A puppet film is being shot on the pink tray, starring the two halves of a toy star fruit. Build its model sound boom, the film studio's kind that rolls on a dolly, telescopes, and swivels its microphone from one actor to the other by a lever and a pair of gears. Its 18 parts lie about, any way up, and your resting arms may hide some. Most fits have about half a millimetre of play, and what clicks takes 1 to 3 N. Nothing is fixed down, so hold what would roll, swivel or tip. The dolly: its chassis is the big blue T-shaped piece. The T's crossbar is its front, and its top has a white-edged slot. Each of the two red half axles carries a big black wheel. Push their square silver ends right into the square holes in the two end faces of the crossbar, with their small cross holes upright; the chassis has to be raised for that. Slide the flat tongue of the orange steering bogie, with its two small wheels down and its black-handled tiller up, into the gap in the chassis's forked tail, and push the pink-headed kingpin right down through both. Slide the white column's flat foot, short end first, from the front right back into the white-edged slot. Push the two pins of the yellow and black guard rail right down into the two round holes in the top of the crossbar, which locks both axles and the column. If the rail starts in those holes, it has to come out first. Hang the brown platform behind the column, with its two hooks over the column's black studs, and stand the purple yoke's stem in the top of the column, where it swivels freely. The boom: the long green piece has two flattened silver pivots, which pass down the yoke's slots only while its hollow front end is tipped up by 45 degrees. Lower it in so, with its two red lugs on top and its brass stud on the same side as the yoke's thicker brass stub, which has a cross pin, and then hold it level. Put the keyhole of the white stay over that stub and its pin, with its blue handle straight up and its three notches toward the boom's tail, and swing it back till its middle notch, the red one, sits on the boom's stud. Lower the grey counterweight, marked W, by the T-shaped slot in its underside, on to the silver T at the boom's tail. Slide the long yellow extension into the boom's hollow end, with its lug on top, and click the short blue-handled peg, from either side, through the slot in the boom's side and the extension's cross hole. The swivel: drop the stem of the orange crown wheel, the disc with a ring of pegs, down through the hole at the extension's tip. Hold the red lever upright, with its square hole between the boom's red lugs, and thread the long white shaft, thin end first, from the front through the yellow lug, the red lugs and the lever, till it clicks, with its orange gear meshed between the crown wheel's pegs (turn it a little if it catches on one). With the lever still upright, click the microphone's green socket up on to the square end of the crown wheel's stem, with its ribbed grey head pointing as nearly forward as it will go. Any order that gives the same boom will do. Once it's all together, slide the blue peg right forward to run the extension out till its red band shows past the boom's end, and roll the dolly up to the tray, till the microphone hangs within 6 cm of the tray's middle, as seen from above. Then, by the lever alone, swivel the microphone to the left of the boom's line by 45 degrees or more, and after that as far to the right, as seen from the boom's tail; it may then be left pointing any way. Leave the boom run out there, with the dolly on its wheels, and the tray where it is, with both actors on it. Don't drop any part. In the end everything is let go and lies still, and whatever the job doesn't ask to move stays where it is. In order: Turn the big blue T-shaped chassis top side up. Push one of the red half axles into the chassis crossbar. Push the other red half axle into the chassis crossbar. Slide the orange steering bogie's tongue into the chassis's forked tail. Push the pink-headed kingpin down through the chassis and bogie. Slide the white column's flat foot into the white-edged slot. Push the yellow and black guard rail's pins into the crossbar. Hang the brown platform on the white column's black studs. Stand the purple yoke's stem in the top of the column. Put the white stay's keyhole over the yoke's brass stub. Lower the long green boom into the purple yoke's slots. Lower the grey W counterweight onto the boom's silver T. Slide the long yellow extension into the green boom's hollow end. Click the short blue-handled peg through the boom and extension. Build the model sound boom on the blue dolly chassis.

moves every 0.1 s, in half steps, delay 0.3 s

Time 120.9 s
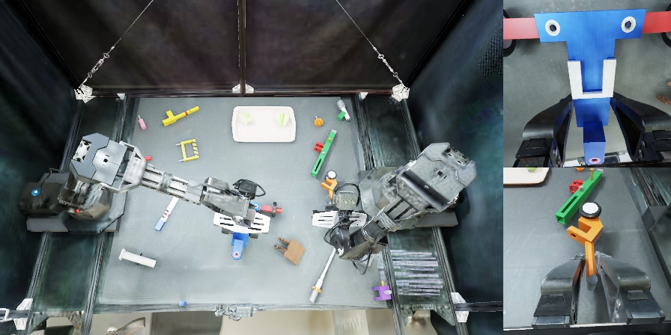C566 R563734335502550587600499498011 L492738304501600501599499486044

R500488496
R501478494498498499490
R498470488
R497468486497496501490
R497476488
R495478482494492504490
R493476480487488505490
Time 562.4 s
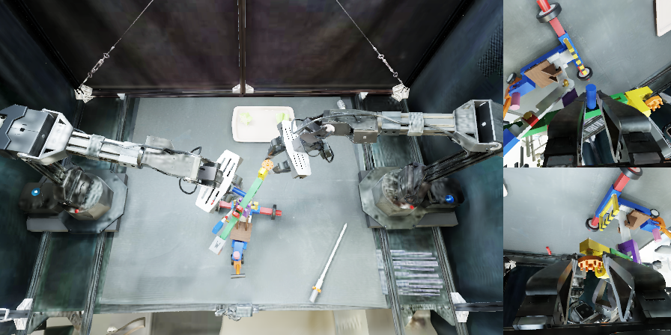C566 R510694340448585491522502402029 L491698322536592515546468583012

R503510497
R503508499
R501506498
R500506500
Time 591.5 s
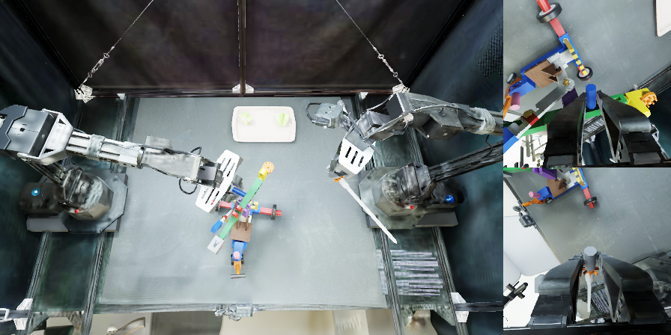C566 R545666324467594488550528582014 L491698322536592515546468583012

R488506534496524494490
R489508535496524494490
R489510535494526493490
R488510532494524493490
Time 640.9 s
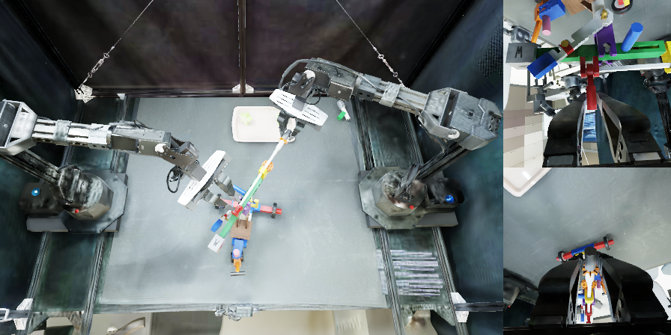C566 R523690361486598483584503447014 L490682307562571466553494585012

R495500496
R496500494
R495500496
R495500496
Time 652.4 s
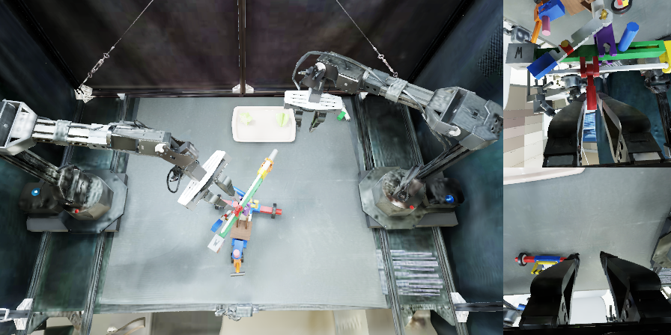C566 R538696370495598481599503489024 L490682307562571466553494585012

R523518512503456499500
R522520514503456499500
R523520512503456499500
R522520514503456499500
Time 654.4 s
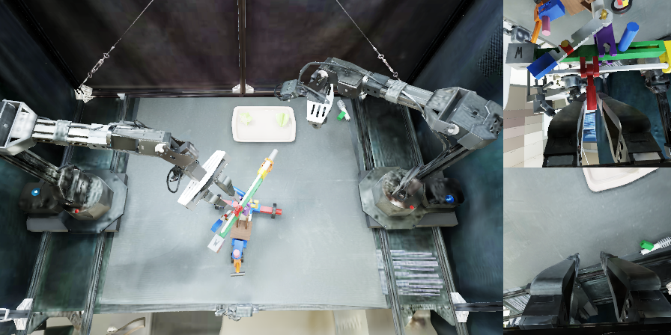C566 R549705381506600496531502595024 L490682307562571466553494585012

R519512511506456502500
R521512511503456503500
R523512512503456503500
R521512511503456503500
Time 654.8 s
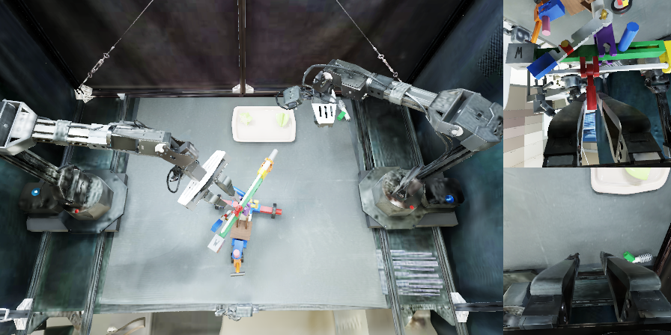C566 R552706384505600500499500600024 L490682307562571466553494585012

R519512511504456502500
R520514509504456502500
R522514510504456502500
R525516513501466503500
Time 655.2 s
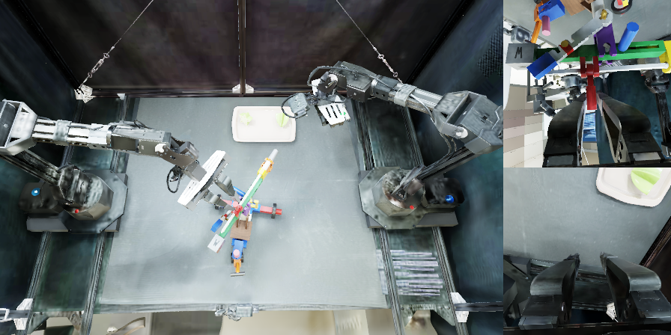C566 R554708387503600504470497595024 L490682307562571466553494585012

R528518516501478503500
R530520517500484500500
R529520515500484500500
R527520514500484500500
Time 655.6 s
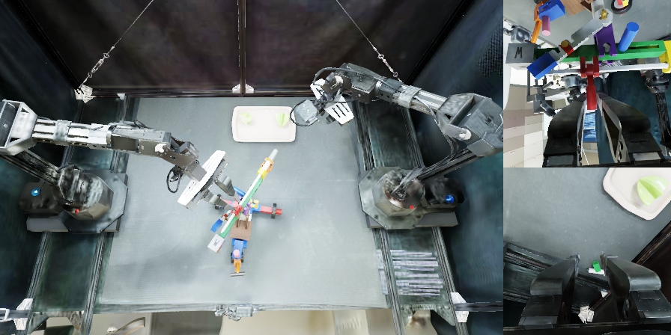C566 R557709389500600506448495585024 L490682307562571466553494585012

R529522515500486500500
R529524513498490499500
R529524515497492501500
R529526513497490501500
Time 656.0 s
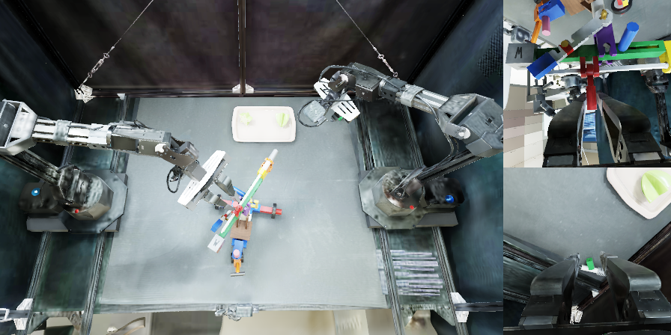C566 R561712393499600508438493578024 L490682307562571466553494585012

R531528513498490499500
R529528513496492498500
R529528513496492498500
R530528511496492498500
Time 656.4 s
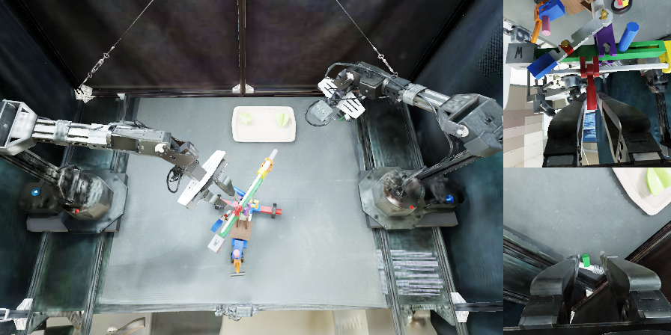C566 R565714397497600509433491573024 L490682307562571466553494585012

R522522505496494498500
R523524503496494498500
R523524508496492498500
R530528511496492500500
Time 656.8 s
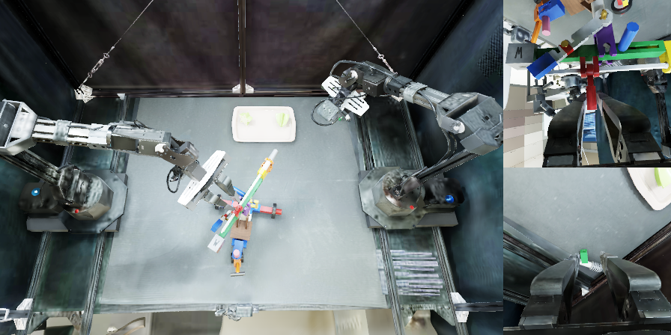C566 R569717400497599510428491569024 L490682307562571466553494585012

R530528511496492500500
R528528510498492499500
R526526509498492499500
R523526508496492498500
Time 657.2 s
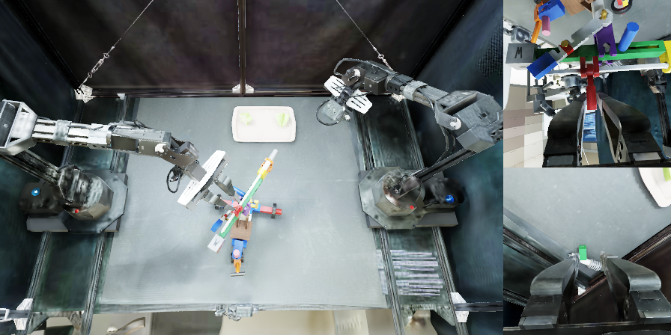C566 R571719403496599510425491565024 L490682307562571466553494585012

R524524506496496500500
R521522502496496500500
R519520502498496499500
R518520499
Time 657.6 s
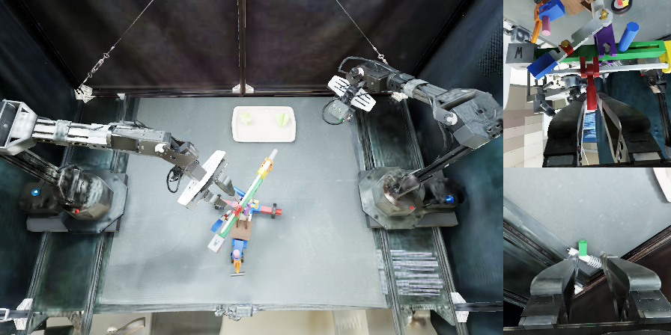C566 R575722407495599510421490560024 L490682307562571466553494585012

R516522498
R516522498496498498500
R517522496
R515520496
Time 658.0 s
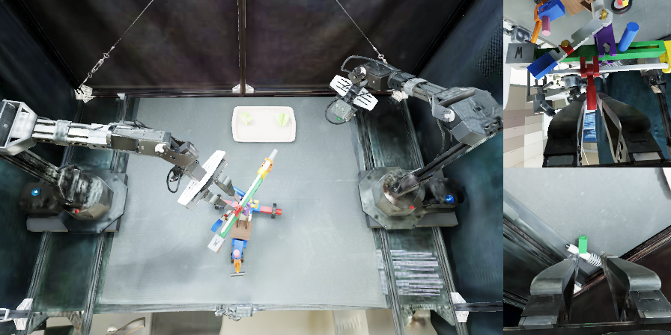C566 R577723409495599511419489558024 L490682307562571466553494585012

R513520495
R513518495494498499500
R513516495
R512516497
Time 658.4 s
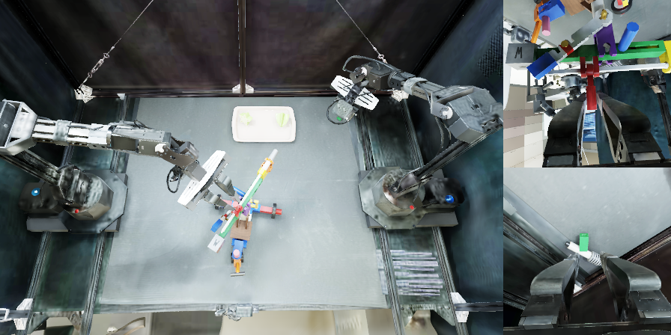C566 R578725410495599511419489557024 L490682307562571466553494585012

R512516498
R510516498
R513516499
R511514500497500501500
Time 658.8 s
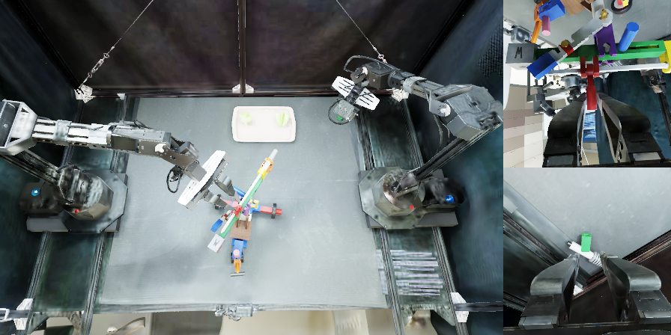C566 R580726410495599509418490556024 L490682307562571466553494585012

R512516498
R510512498
R507510494
R505508493
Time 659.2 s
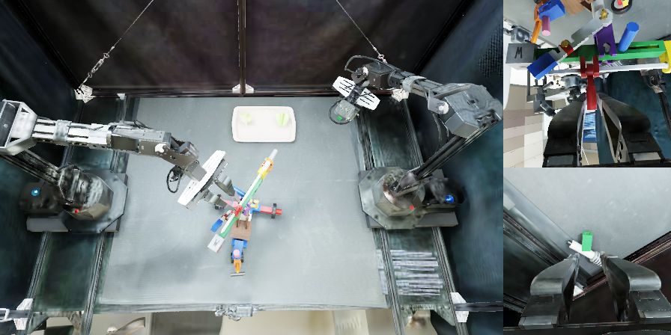C566 R581728411495599509418490556024 L490682307562571466553494585012

R505508493
R505508493
R505508493
R505506493
R502504494
R502504494
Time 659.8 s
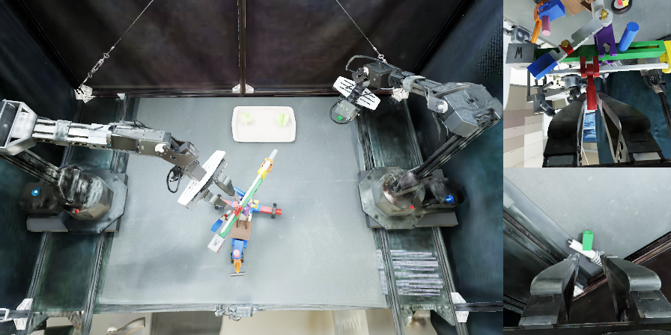C566 R581728412494599509418490556024 L490682307562571466553494585012

R502504496
hold
hold
hold
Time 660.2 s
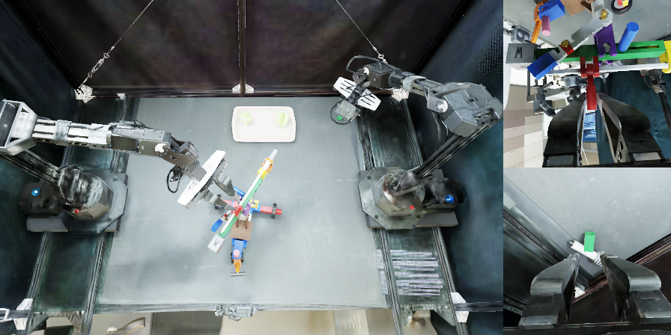C566 R582729411494599509418491556024 L490682307562571466553494585012

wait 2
R500508500
R500514500500498500500
R497518501
R497516501
R497516501
R497514501
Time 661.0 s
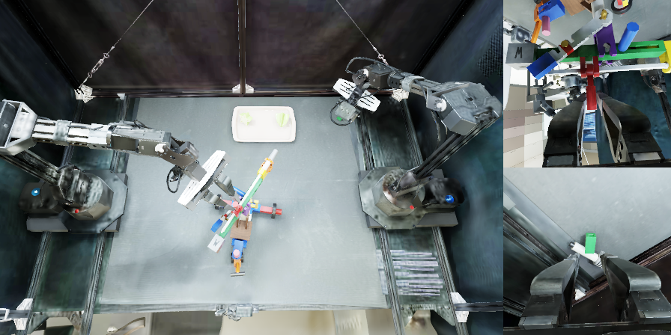C566 R582731411495600508418491556024 L490682307562571466553494585012

R496514500
R496510500
R496510500
R496510498
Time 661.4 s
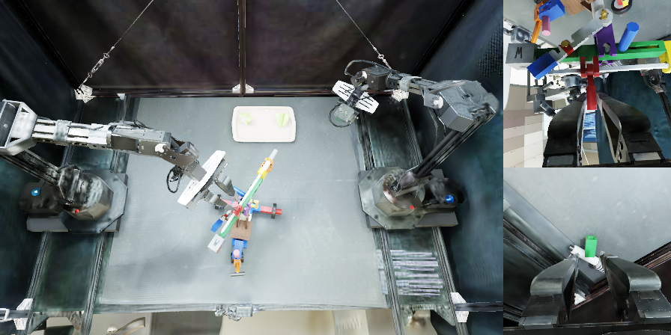C566 R582733412494600508418491556024 L490682307562571466553494585012

R496510500
R496510498
R496510500
R496510500
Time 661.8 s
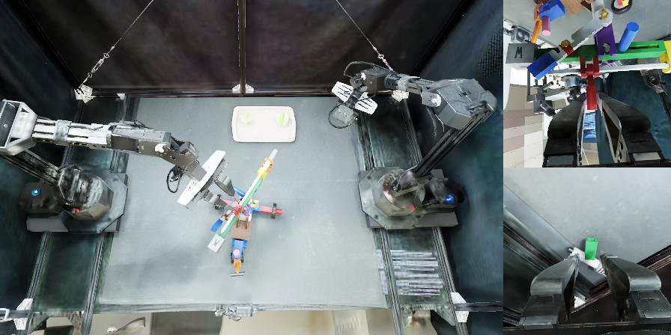C566 R582735412494600508418491556024 L490682307562571466553494585012

R496510498
R494510499
R496508500
R496506498
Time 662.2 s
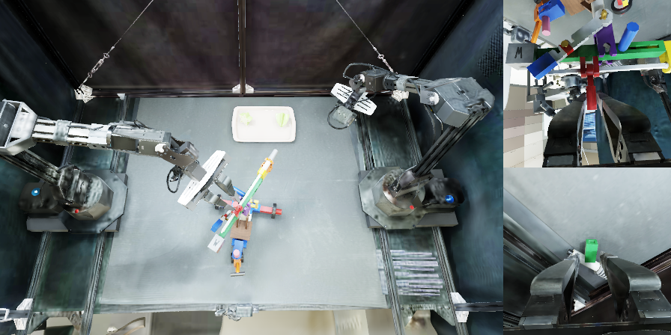C566 R581737412494600508418491556024 L490682307562571466553494585012

R497504497
R497500497
R496500498
R497500497
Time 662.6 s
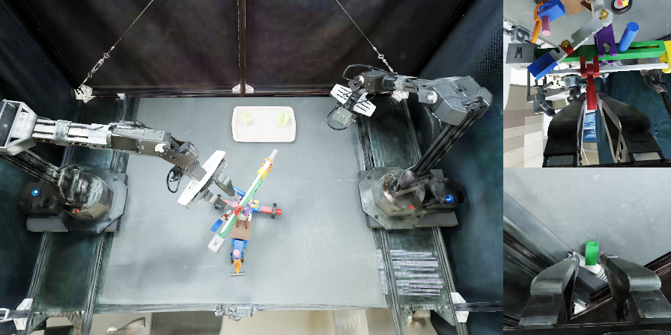C566 R581738412494600508418491556024 L490682307562571466553494585012

R496498498
R496498500
R496498500
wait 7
R499502502
R497506503
R500512500
R499510502
R500512500
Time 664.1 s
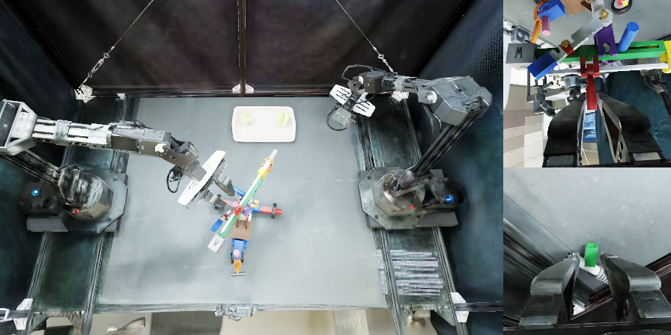C566 R581739412494599508417491556024 L490682307562571466553494585012

R501512498499500502500
R500514500
R503512499
R503510497
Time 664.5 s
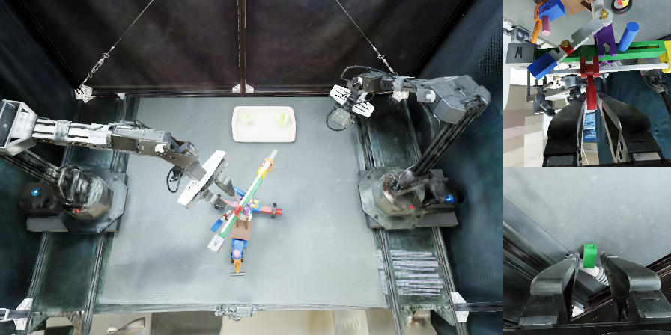C566 R581740412494599509418490556024 L490682307562571466553494585012

R506508496
R506506496
R503504497
R503504497
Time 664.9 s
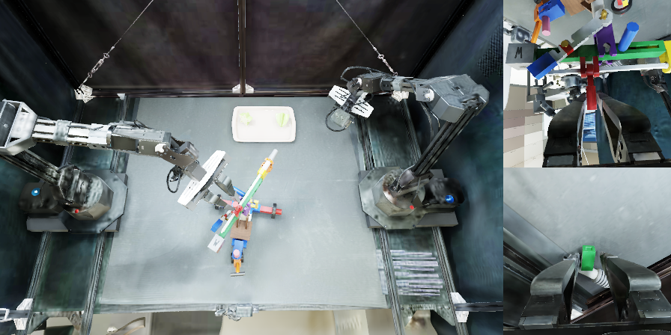C566 R580741413493599509417489555024 L490682307562571466553494585012

R503504497
R503504497
hold
hold
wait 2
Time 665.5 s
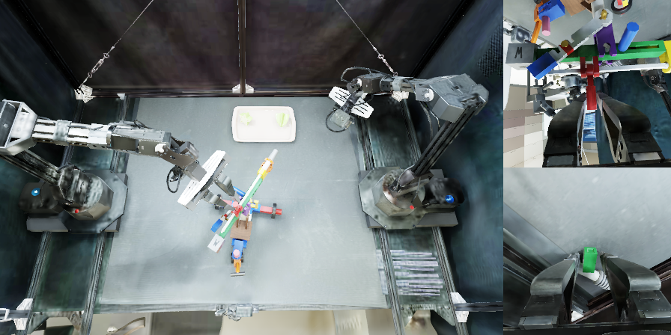C566 R580741412493599509417490555024 L490682307562571466553494585012

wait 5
R500500500500500500477
R500500500500500500477
R500500500500500500485
R500500500500500500485
R500500500500500500485
R500488500
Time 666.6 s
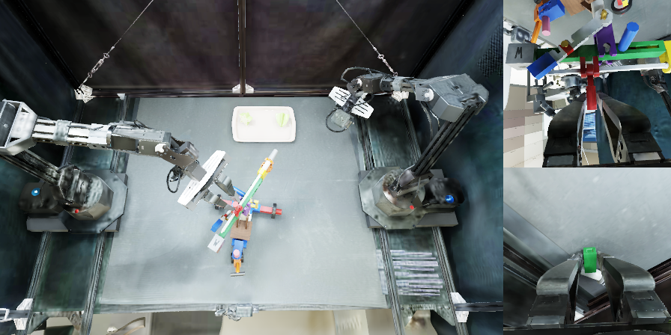C566 R580741412493599509417490555016 L490682307562571466553494585012

R500476500
R500474500
R498466506
R498460510
R497464512
R494474513
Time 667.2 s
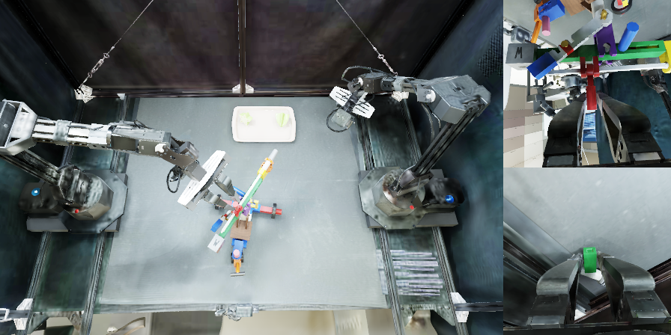C566 R581740411494600507417491555016 L490682307562571466553494585012

R496482514
R494484513
R496484514
R497486512
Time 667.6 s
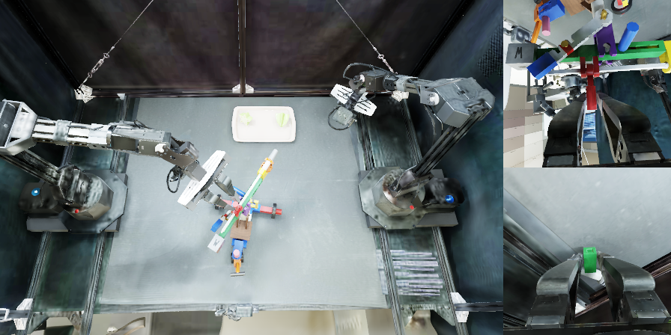C566 R581737411494600506417491555016 L490682307562571466553494585012

R496490509
R497494507
R498496504
hold
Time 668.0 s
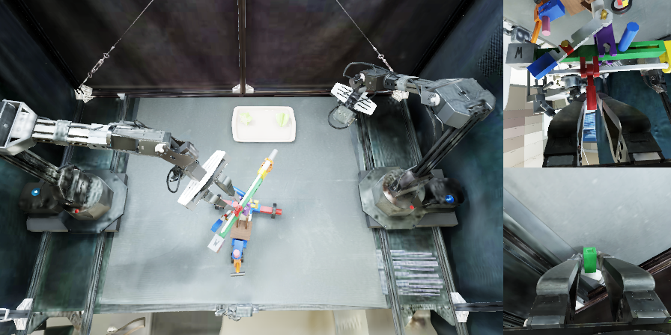C566 R581736412494600508417491555016 L490682307562571466553494585012

hold
hold
hold
hold
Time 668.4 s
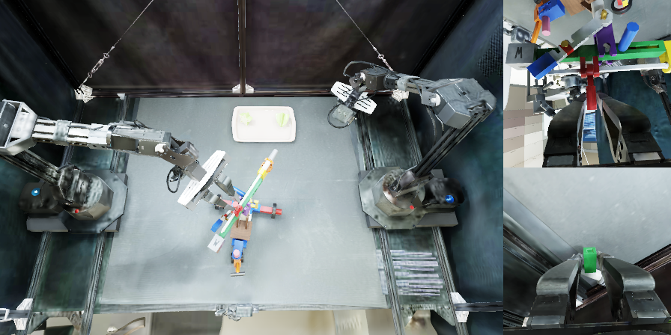C566 R581735412493599509417490555016 L490682307562571466553494585012

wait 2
R497490497
R494480493
R489470491
R489474491
R482482486502498501490
R477488482505500504490
R474492474506502507490
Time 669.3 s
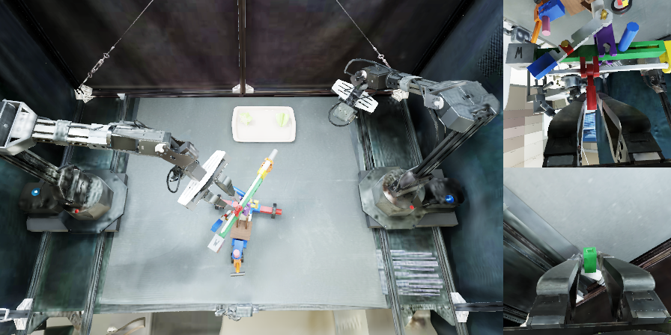C566 R580731412493599509418490556016 L490682307562571466553494585012

R474498469503502508490
R475498467503502508490
R476500466504502506490
R476502466504502506490
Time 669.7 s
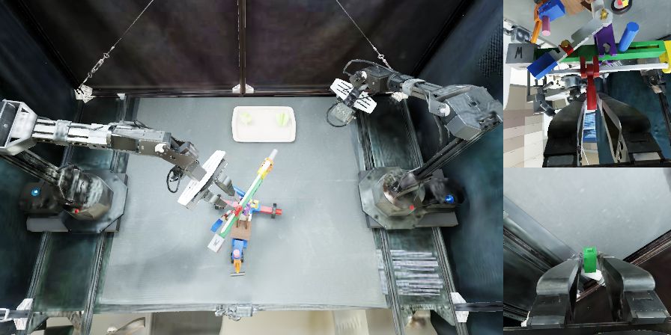C566 R577728410491599512419486557016 L490682307562571466553494585012

R476502466503502508490
R476502466502502510490
R476502466502504510490
R474504465502504510490
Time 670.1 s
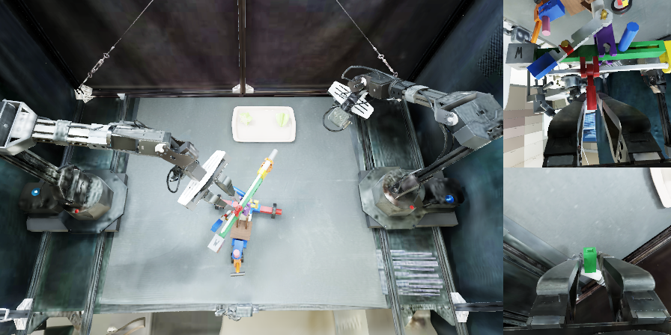C566 R573726406486598517421479558016 L490682307562571466553494585012

R474504465503502508490
R476506466505502509490
R479506469503502508490
R479506469501502509490
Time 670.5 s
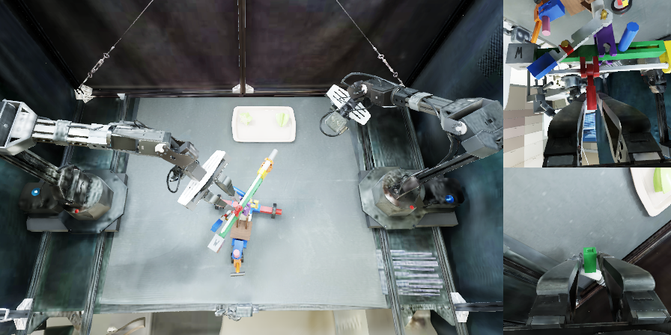C566 R569725402481596520424473559016 L490682307562571466553494585012

R477504468501502509490
R476506466501502509490
R476506466502500510490
R476506466502500512490
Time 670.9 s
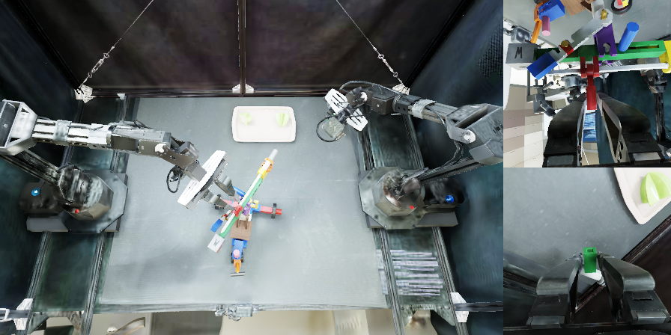C566 R564724398475594524427466559016 L490682307562571466553494585012

R478506466500502511490
R478506466500502511490
R481508468501502509490
R479508467501502509490
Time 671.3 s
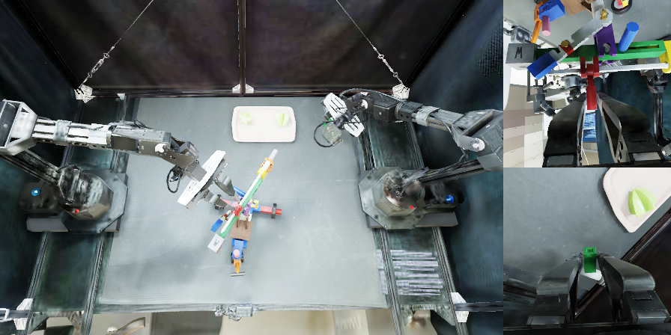C566 R560723393469591527430459559016 L490682307562571466553494585012

R479508469498502510490
R478508466498502510490
R478506466497504512490
R478508466500502511490
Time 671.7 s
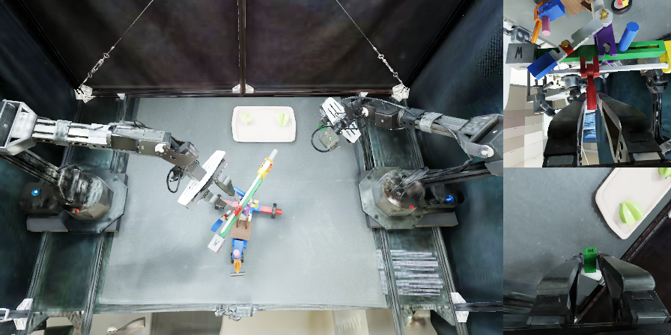C566 R556722389463588529434453559016 L490682307562571466553494585012

R478508466499502513490
R483508473499502508490
R488510477495514515490
R491510481494524524490
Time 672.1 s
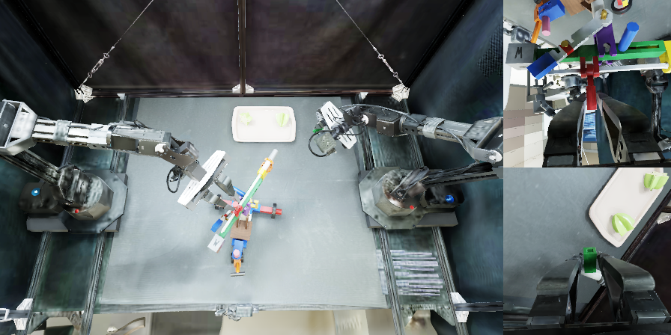C566 R552721385457585531439448560016 L490682307562571466553494585012

R491510481494530528490
R490508483494532530490
R490508483492532529490
R492508483491532531490
